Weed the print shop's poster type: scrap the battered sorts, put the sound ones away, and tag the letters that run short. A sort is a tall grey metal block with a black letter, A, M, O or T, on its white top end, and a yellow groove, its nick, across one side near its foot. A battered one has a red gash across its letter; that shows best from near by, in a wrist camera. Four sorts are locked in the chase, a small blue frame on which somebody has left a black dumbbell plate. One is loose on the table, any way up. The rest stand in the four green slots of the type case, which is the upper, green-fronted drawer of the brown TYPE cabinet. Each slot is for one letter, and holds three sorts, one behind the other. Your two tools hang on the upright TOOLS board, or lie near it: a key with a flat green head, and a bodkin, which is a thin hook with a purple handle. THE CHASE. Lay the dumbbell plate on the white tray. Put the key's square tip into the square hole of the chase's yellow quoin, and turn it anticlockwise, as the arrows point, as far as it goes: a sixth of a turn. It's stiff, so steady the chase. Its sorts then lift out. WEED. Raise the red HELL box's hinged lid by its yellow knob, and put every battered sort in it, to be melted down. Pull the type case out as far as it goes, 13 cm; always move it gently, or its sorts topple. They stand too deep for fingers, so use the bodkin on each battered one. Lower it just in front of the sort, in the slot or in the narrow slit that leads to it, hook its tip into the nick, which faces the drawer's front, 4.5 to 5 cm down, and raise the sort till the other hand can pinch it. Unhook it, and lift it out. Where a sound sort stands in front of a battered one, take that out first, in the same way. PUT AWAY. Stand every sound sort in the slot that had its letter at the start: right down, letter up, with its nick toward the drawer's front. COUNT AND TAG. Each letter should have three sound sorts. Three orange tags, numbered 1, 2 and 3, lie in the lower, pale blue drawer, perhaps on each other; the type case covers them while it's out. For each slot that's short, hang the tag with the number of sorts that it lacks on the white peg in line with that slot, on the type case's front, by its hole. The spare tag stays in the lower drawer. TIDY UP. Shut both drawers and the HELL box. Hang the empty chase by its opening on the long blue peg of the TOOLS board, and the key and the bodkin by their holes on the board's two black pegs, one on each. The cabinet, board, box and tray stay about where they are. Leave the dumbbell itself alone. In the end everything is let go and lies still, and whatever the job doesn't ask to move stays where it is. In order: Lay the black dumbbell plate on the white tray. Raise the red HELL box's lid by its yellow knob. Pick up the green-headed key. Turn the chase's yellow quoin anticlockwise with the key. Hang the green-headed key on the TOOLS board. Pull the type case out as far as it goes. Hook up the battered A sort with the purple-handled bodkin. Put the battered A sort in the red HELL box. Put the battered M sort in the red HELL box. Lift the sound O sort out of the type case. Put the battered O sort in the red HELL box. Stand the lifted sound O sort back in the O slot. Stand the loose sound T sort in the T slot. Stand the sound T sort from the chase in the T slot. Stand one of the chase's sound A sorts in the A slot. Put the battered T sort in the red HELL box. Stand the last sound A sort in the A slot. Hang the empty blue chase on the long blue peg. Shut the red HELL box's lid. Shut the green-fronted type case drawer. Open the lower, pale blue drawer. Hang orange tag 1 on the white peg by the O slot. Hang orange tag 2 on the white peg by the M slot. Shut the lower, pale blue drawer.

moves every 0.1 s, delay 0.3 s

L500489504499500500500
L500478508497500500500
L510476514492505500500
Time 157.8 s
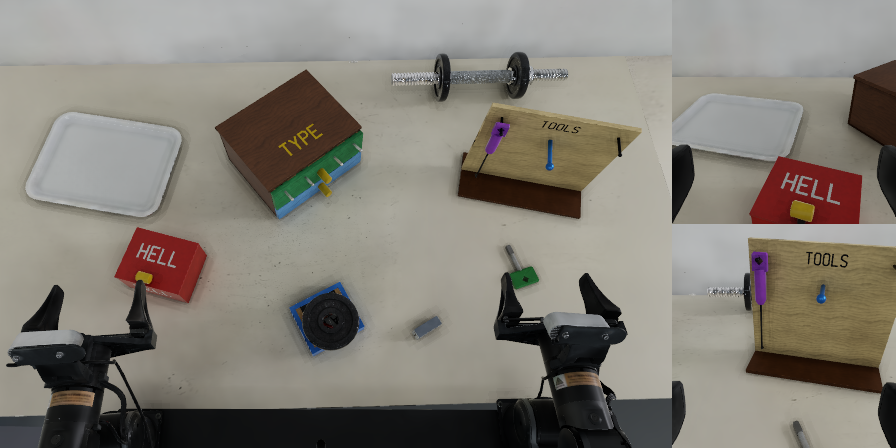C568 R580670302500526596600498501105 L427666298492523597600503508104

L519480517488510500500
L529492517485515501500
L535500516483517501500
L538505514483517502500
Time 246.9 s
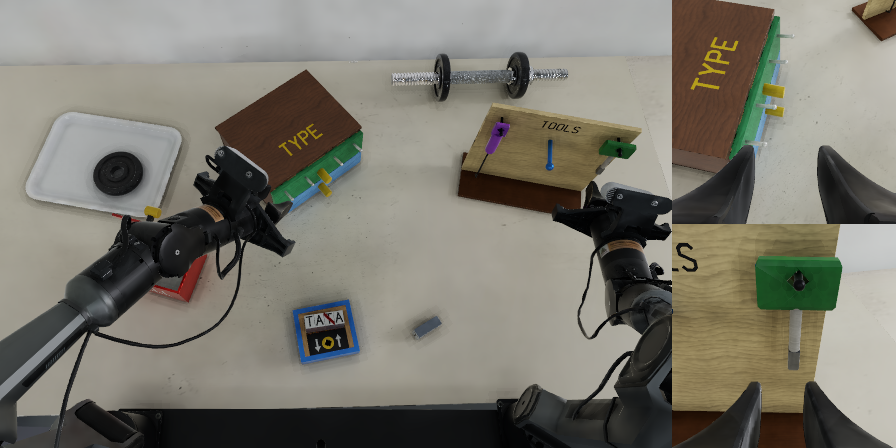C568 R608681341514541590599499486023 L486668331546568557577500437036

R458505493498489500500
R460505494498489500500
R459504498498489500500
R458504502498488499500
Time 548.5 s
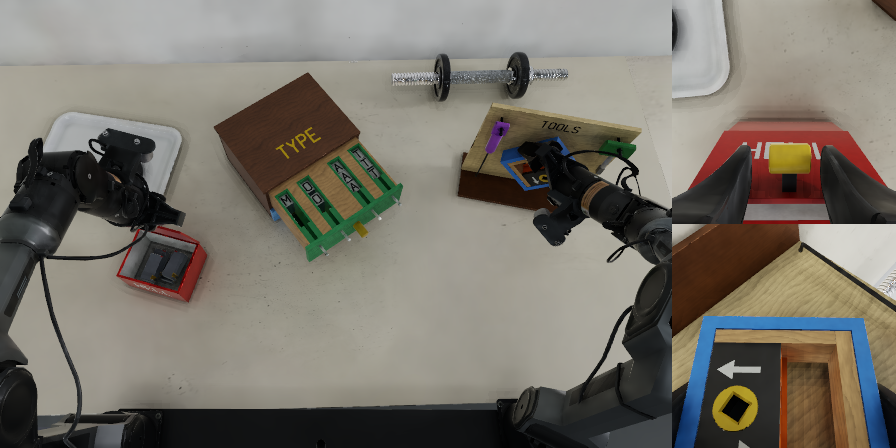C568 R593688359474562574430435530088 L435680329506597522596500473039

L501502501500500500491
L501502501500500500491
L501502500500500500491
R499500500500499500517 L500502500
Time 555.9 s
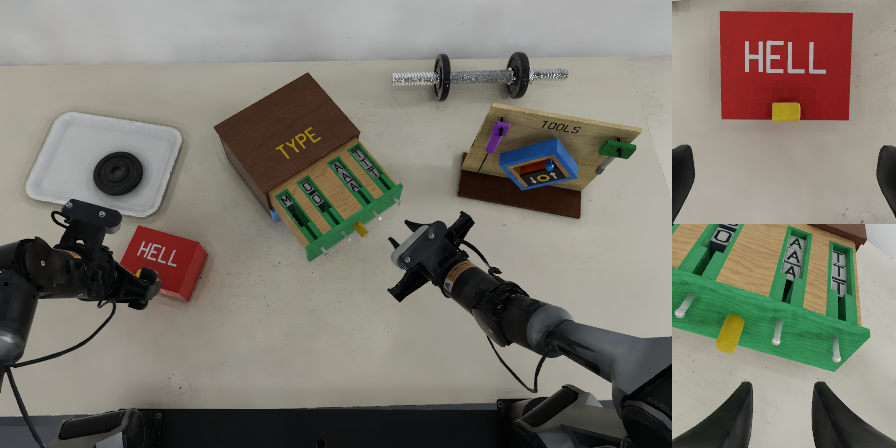C568 R530690325452557567571479568032 L428681303507597524596500473103

R485503498493504507500
R487503499494503505500
R487502499495503505500
R487503499495503504500
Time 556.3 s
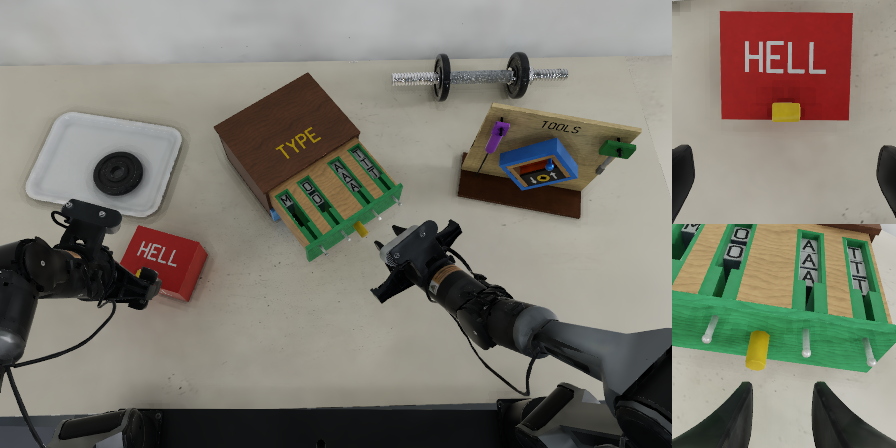C568 R526691323451558566576490565032 L428681303507597524596500473103

R488503499495503504500
R489503499496503504500
R491503500497501502500
R494502500
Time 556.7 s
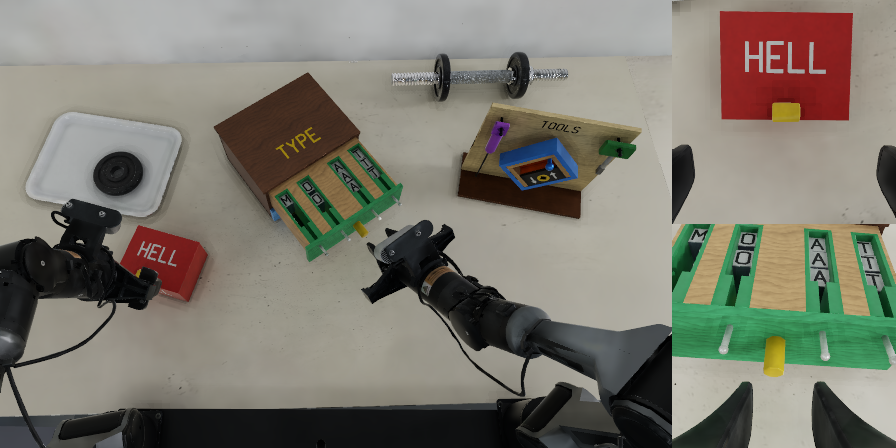C568 R523691323451558565578497562032 L428681303507597524596500473103

R495500502
R495500501
R495501501
R495501501
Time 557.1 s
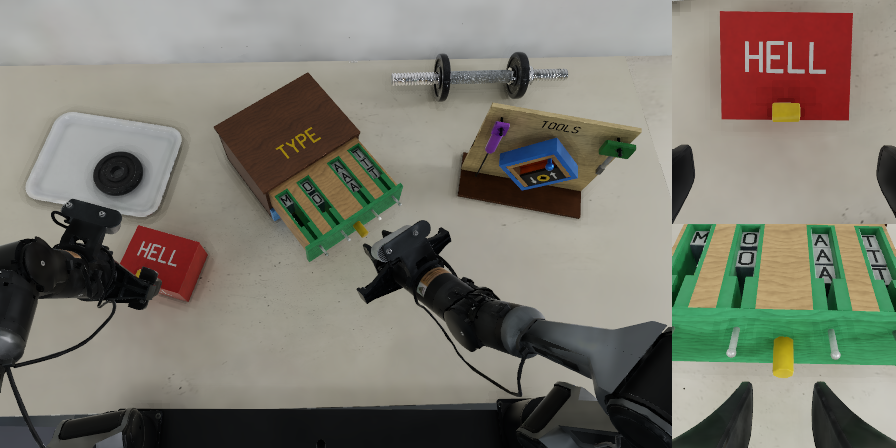C568 R523692322451559564579499561032 L428681303507597524596500473103

R496501501
R498501500
hold
hold
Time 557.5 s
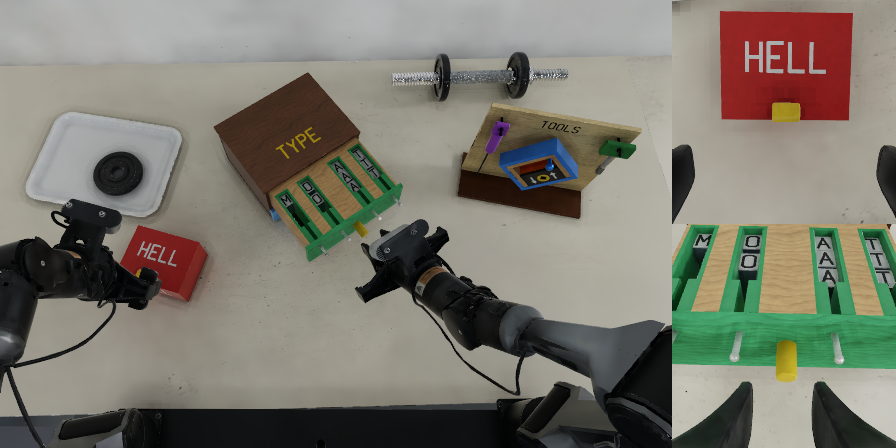C568 R521692323451559564579499562032 L428681303507597524596500473103

hold
hold
hold
R498503505500501500500
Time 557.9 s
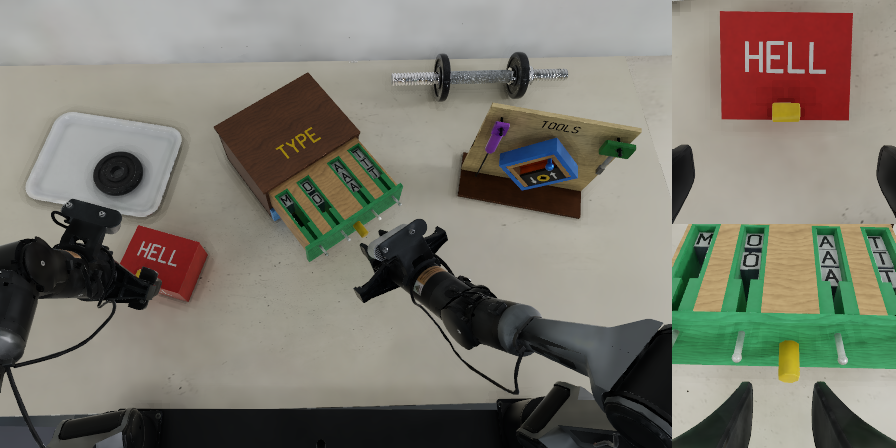C568 R521692322451559564579500561032 L428681303507597524596500473103

R497507509
R495509514
R493509517501501502500
R492507517
R492505515
R494502512
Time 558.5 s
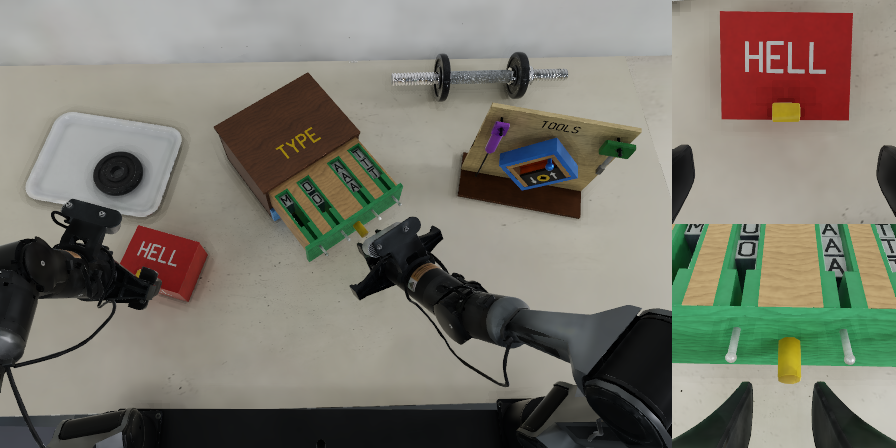C568 R520696325452561563579500561032 L428681303507597524596500473103

R496501510
R498499508
R499497506
R500496504
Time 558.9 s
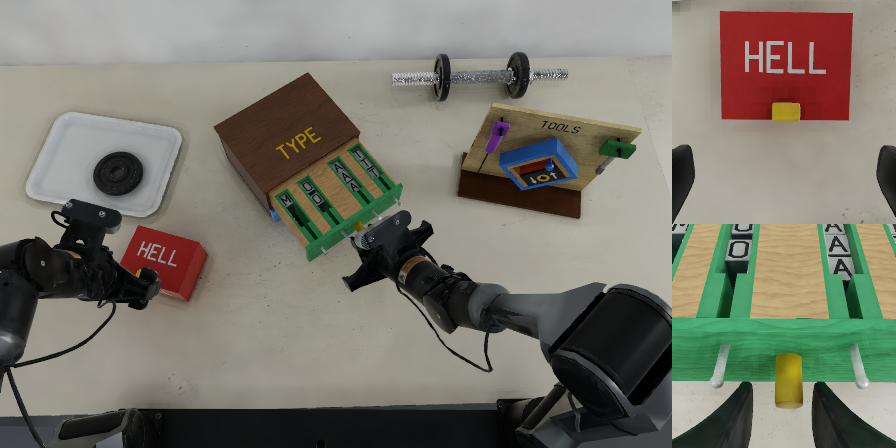C568 R517699328452561563580500561032 L428681303507597524596500473103

R500496503
R500496503502500501475
R500496503502500501475
R500497502502500501488
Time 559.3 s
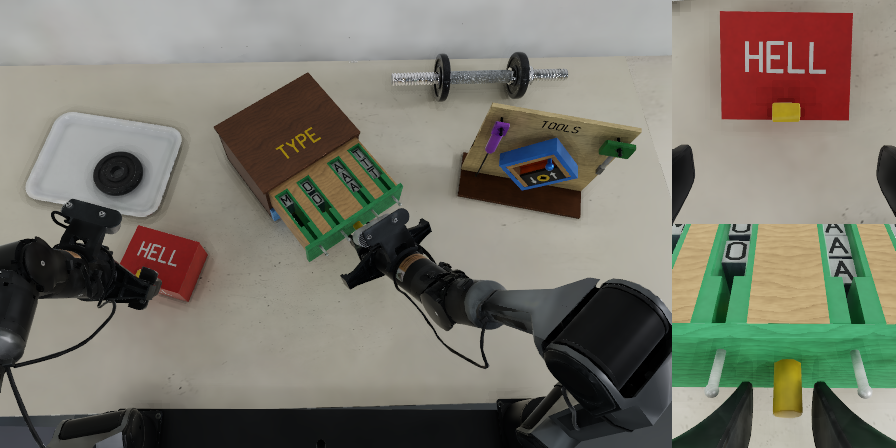C568 R517699329452561563580500561032 L428681303507597524596500473103

R499497502501500501494
R499497502501500500494
R500497501501500500493
R496497507
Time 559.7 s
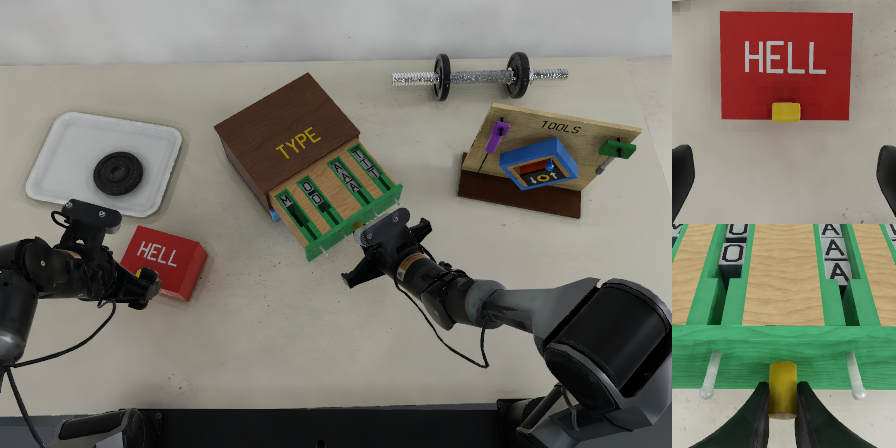C568 R517699329452561563580500560014 L428681303507597524596500473103

R492497513
R488497519
R486497522
R485497523
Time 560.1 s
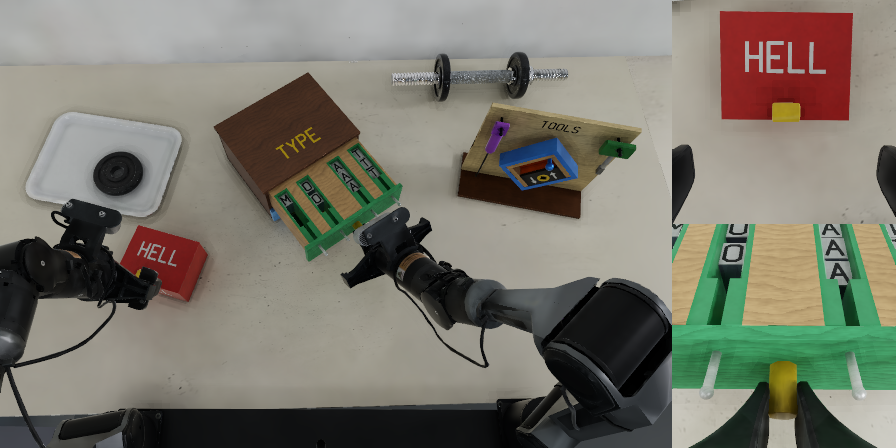C568 R516699331452560563580500560014 L428681303507597524596500473103

R485497523
R485497523
R485497523
R485497522
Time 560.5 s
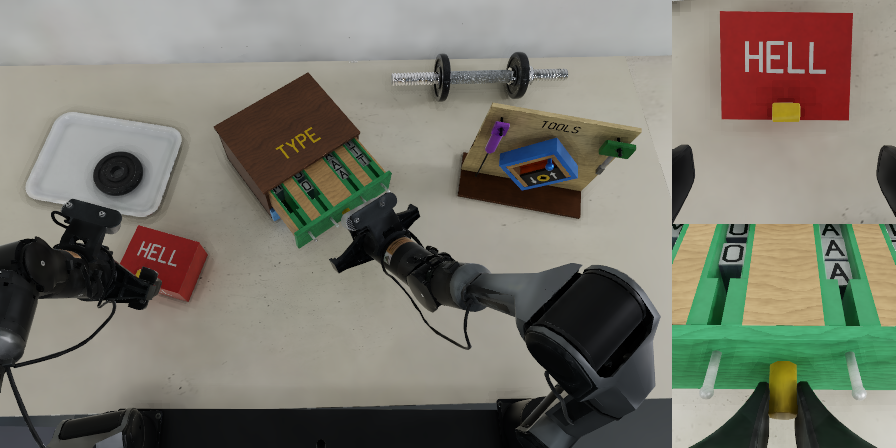C568 R511699338452560564580500560014 L428681303507597524596500473103

R485497522
R490497515
R491497514501500501490
R491497513
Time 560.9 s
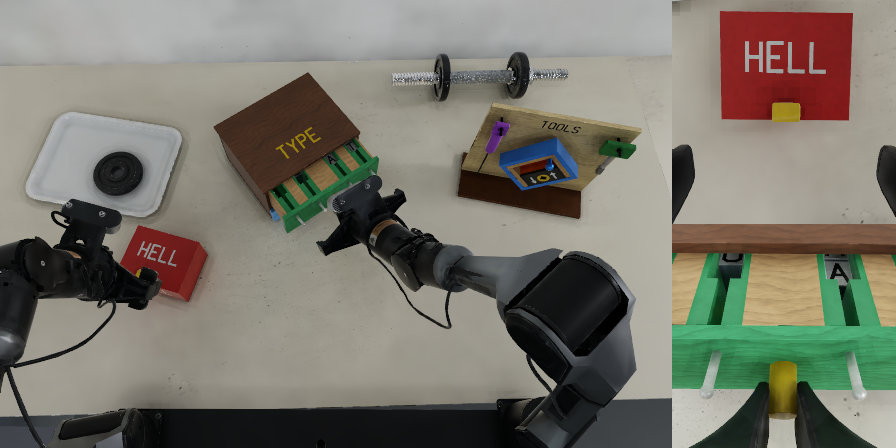C568 R506699344452560564580500560014 L428681303507597524596500473103

R491497514
R492497513
R493497511
R494497509
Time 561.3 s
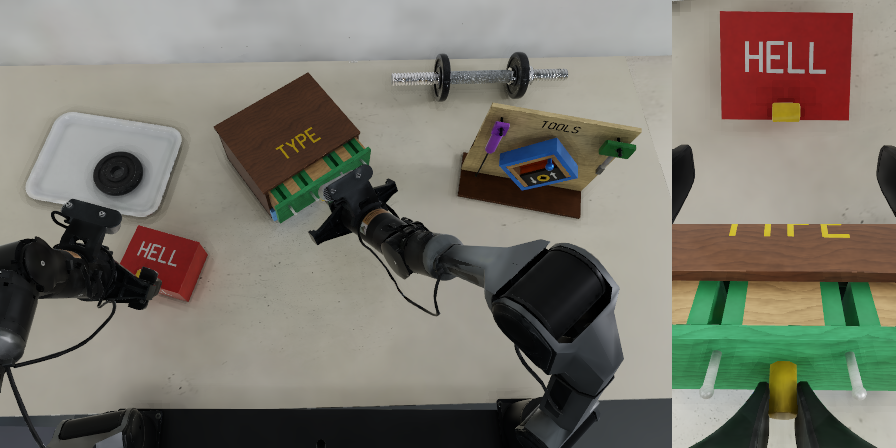C568 R503699348451559564580500560014 L428681303507597524596500473103

R495497508
R495497507
R496498507
R496498507
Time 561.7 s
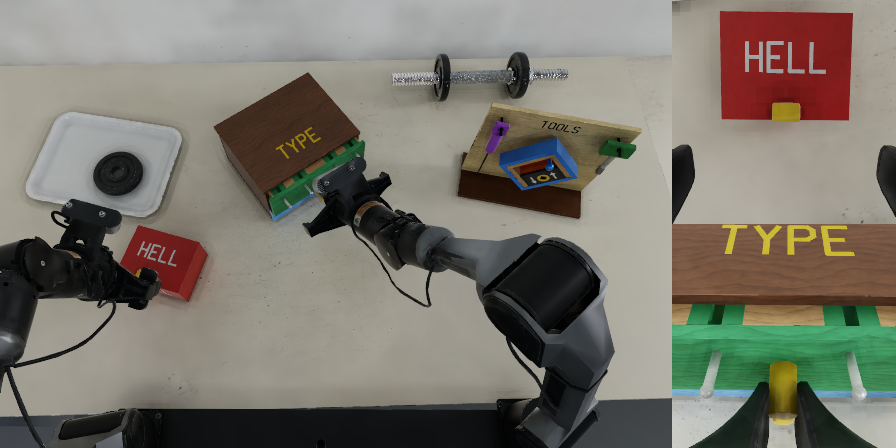C568 R501699351451559564580500561014 L428681303507597524596500473103

R497498505
R498498503
R499498502
R499498502
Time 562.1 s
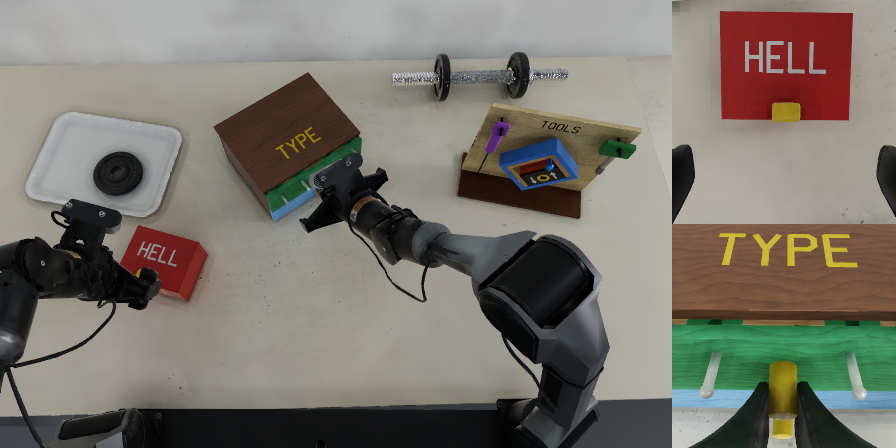C568 R500699353451559564580500561014 L428681303507597524596500473103

R499498502
R499498502
R499498501
R499498501
R499498501
R499498501
R499498501
R499498501
R499498501
R499498501499500500519
R499498501499501500519
R500499501499501500513
R502504497
R503505496
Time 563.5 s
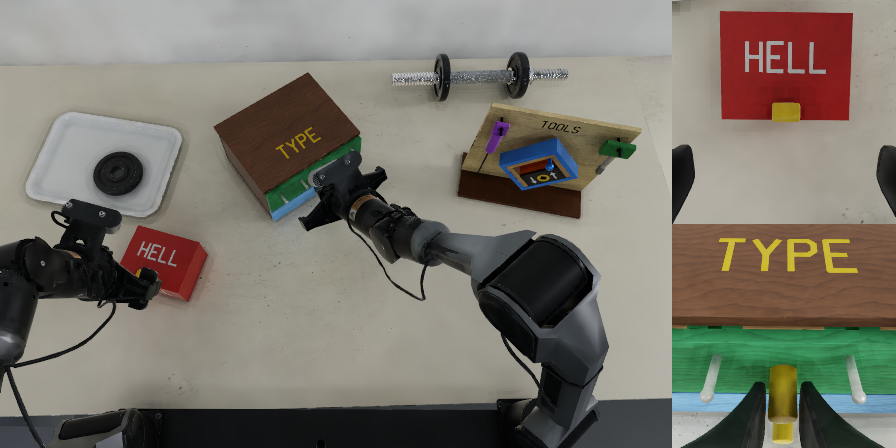C568 R499697354450558565580500561031 L428681303507597524596500473103

R502504497
R502503497
R504497491
R507491484500499499500
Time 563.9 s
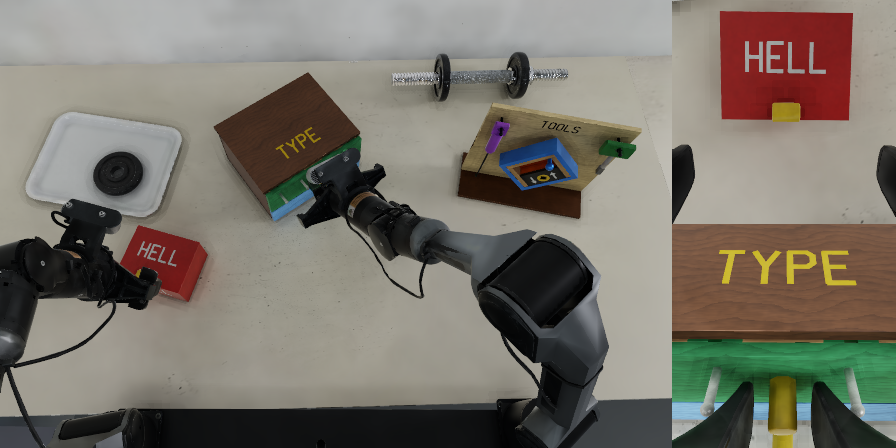C568 R499698354451559564580500560031 L428681303507597524596500473103

R510494479502499500500
R512500478504499502500
R507509484504499502500
R502512492504500503500
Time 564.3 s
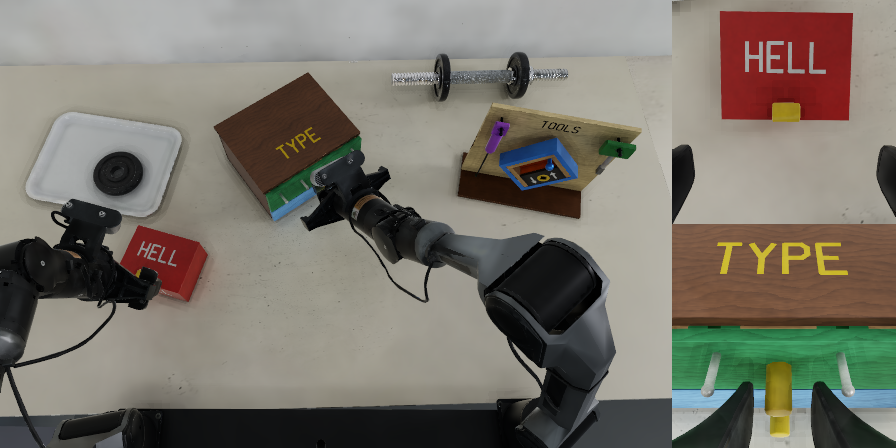C568 R502697351452560564580500560031 L428681303507597524596500473103

R497511497503499502500
R497513498502499502500
R497513497
R497509497
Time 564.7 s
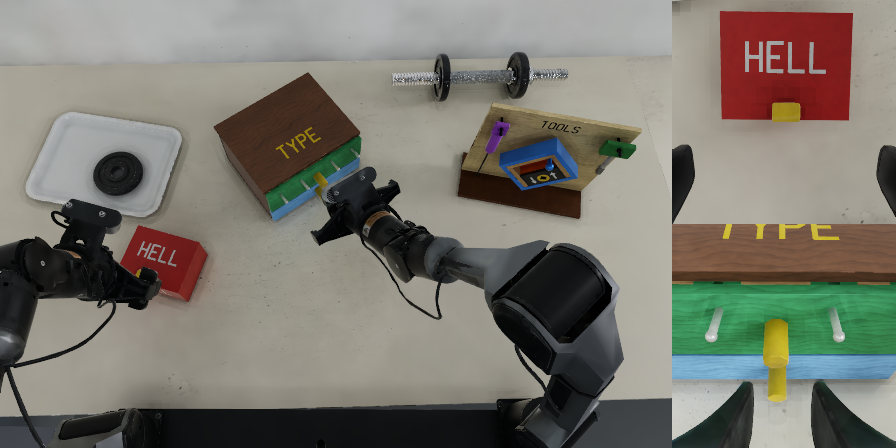C568 R505700348452557567581499559031 L428681303507597524596500473103

R497508497
R497509497
R497511497
R497511496
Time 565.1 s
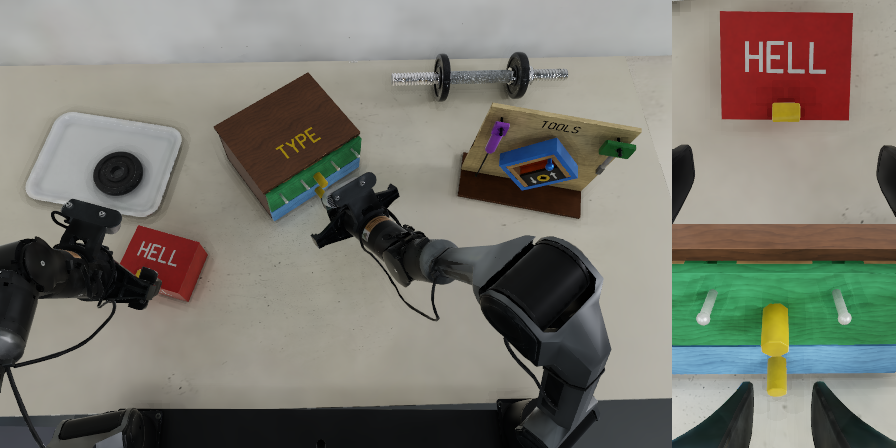C568 R505703348451556567581500559031 L428681303507597524596500473103

R497508496
R497505496
R497503496
R497502496
